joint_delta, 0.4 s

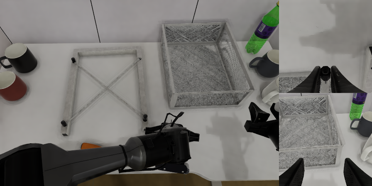R joints -5 36 -20 -4 11 4, 250 -325 196, 91 -7 -40, -8 -100 -1, 48. L joints -73 116 -88 34 52 102, 243 -99 70, 48 -14 -87, 19 98 -5, 12. Camera 20 4 643, 54 -1 -84, -3 -100 0

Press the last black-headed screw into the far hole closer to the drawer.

R500500500500500500501 L650443394214468439488
